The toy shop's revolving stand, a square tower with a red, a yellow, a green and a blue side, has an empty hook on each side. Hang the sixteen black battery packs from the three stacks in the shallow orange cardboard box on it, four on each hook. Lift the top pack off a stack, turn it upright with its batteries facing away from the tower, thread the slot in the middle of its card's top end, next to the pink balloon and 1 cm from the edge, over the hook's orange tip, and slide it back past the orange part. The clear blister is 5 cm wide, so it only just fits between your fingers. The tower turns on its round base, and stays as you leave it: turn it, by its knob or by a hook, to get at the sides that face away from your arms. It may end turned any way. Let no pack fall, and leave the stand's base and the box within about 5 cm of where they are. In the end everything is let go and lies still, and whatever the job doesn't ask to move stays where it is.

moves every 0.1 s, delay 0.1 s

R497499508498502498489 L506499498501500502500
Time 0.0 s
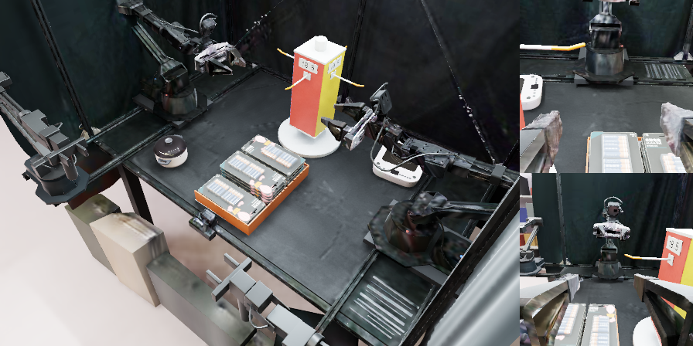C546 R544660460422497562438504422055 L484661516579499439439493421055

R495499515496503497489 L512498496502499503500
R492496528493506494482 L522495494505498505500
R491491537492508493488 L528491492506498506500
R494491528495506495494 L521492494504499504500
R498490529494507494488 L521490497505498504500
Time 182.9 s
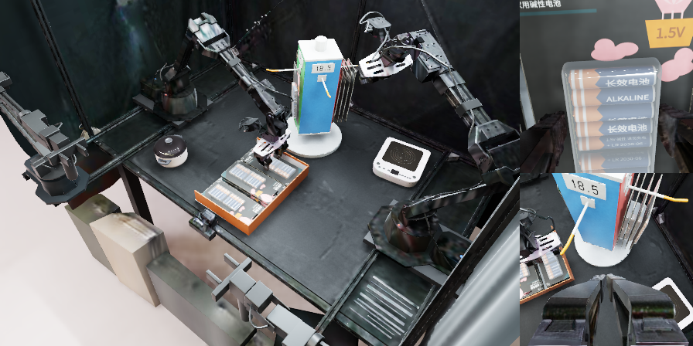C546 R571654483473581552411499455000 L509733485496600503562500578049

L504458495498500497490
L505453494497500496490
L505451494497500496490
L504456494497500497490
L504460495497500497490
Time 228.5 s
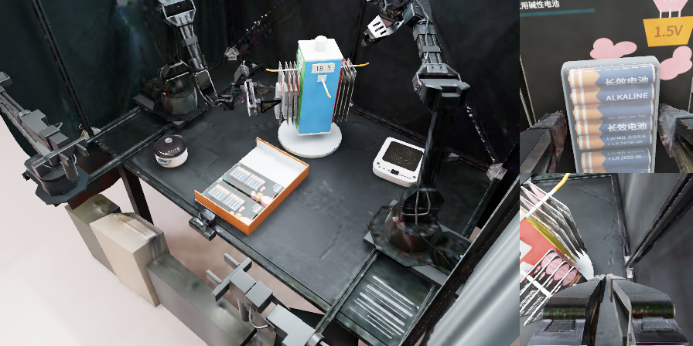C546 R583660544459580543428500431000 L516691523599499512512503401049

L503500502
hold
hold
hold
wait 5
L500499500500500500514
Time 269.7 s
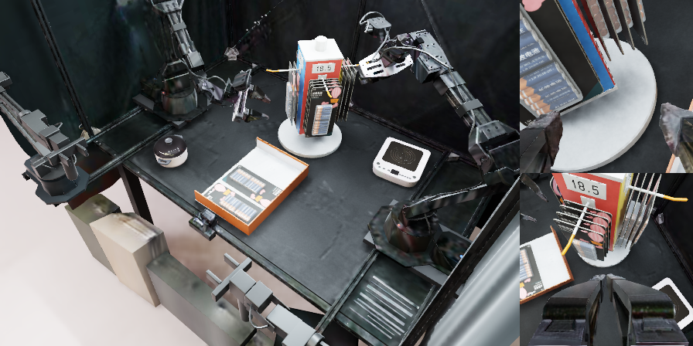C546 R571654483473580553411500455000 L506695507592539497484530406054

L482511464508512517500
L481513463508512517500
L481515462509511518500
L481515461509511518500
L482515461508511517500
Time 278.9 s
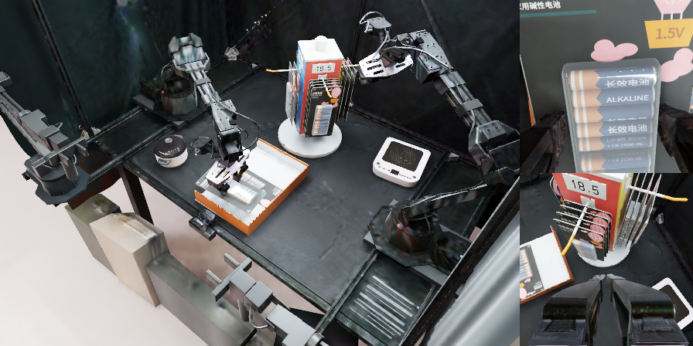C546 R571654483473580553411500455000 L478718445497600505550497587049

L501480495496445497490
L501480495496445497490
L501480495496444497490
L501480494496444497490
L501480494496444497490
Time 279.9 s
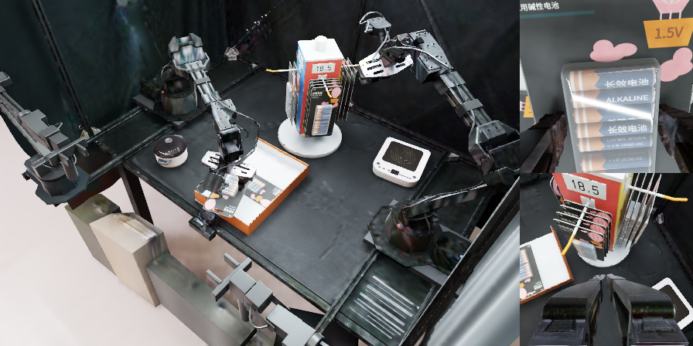C546 R571654483473580553411500455000 L479718445497600505404496529049

L502483494497444497490
L502484495496444497490
L501486494496445497490
L502483503495463494490
L504480512494481490490
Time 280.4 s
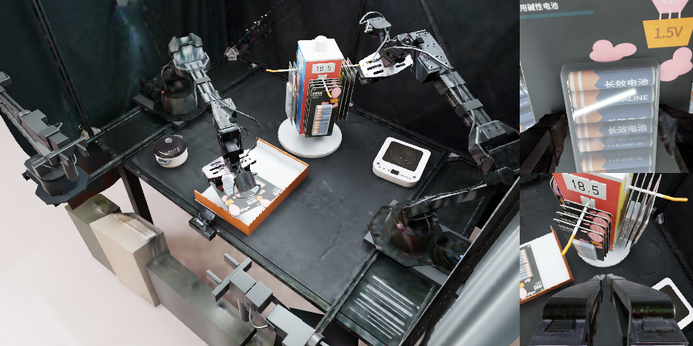C546 R571654483473580553411500455000 L479717445498600505416501445049

L506474521493489484490
L507470527492490480490
L505470530491491479490
L504472531491491478490
L504473531491491478490
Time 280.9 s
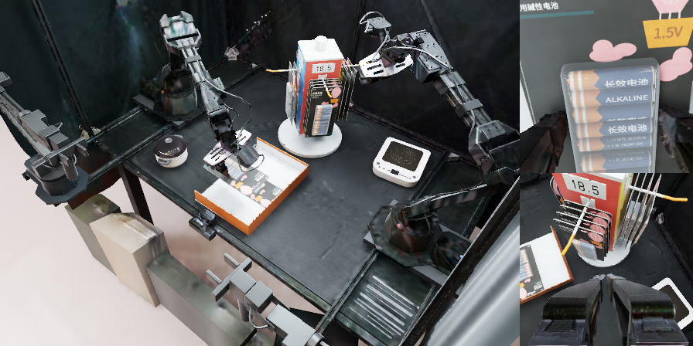C546 R571654483473580553411500455000 L482711458520598500432514428049

L505474532491492478490
L506475533491492479490
L505476533491492479490
L506477534492492479490
L505478533492493478490
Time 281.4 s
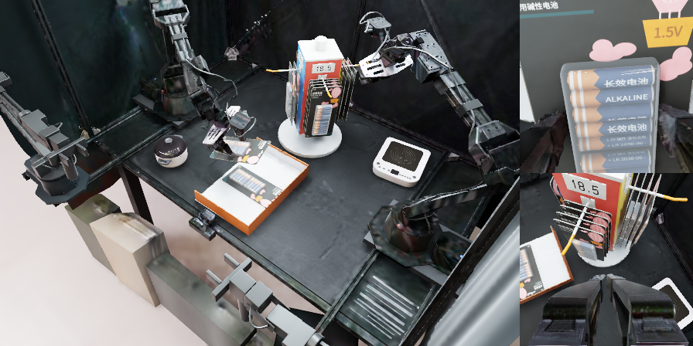C546 R571654483473580553411500455000 L485704474549587497451524416049

L505479532492494478490
L506480532492494479490
L507482533492493479490
L507483532492493479490
L507484531493494478490
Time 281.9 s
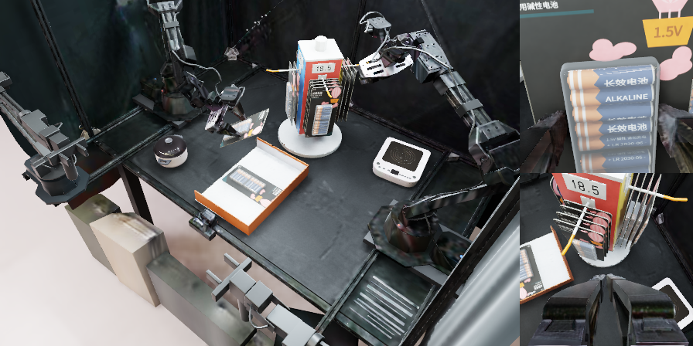C546 R571654483473580553411500455000 L487697490573568497472525407049

L507486531494494478490
L507488531494494479490
L507488530494493479490
L508489528494493478490
L508490526494494478490
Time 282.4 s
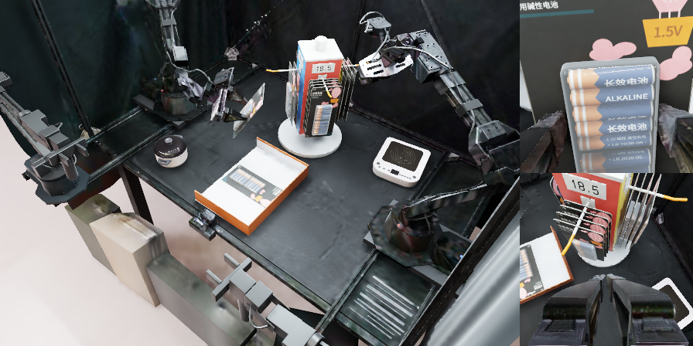C546 R571654483473580553411500455000 L490693504589546501490521403049

L508491525494495479490
L509492523494494479490
L506495514497497486490
L507497512498496486490
L508497512497496486490
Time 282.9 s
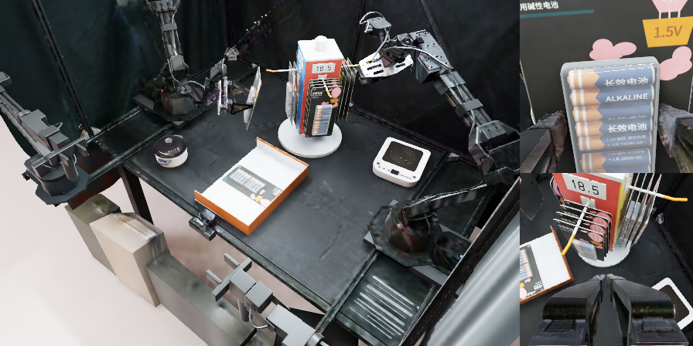C546 R571654483473580553411500455000 L494689515598519508506509401049

L507497511497496486490
L508498508499498490490
L508499504500499494490
L509500502501500496490
L508500501501500496490
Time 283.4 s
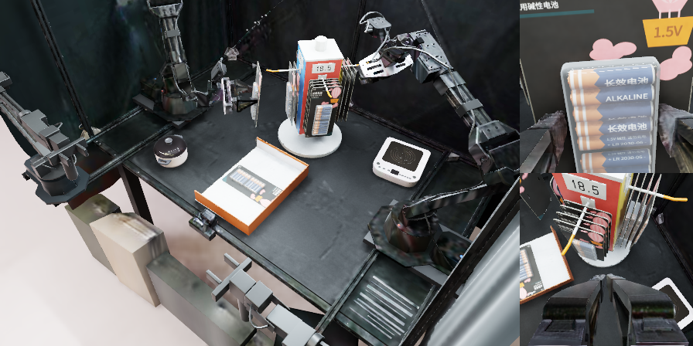C546 R571654483473580553411500455000 L497688520599506513513503401049

L508499501500500496490
L508499501500500496490
L507499500500500497490
L504499499
L502499498
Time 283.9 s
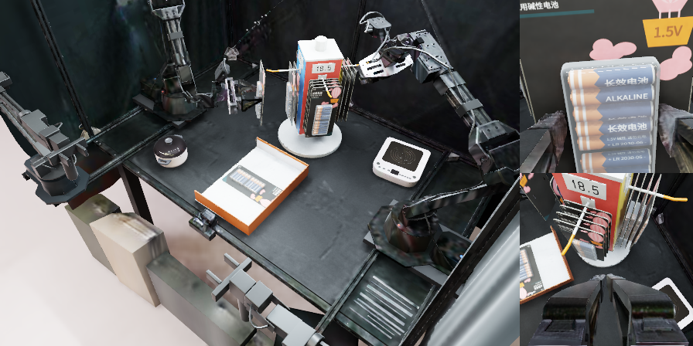C546 R571654483473580553411500455000 L500689521599502514514502401049

L501499497
L501499497
L501500497
L501500497
L500499497
L500499498
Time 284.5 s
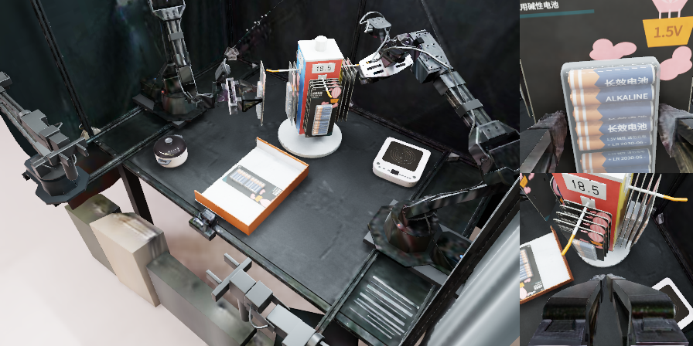C546 R571654483473580553411500455000 L500689521599502514514502401049

hold
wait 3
L503500499501501498490
L506500500502501497490
L508500501
L510501503
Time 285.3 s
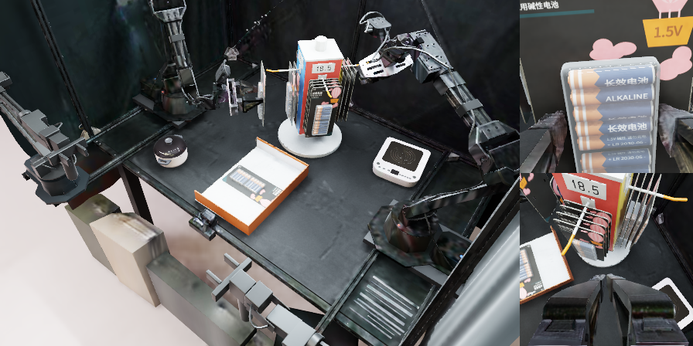C546 R571654483473580553411500455000 L501689520599499512512503401049

L512502504
L513503503
L514504503
L515504503
L520503504
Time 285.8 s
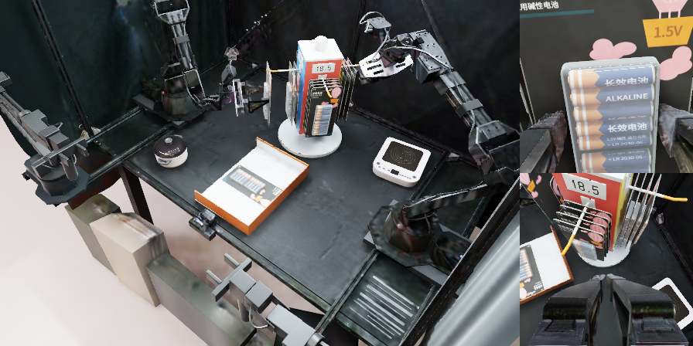C546 R571654483473580553411500455000 L506690521599498512512504401049

L522502504
L517501504
L515501503
L514500502
L514500503
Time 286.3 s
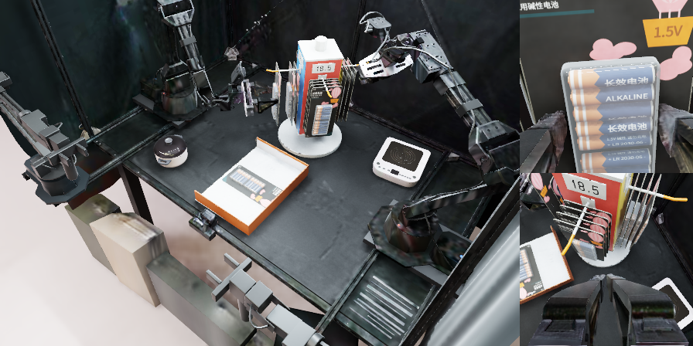C546 R571654483473580553411500455000 L513690522599498512512504401049

L513500503
L511500503
L510499502
L509500503
L509499502
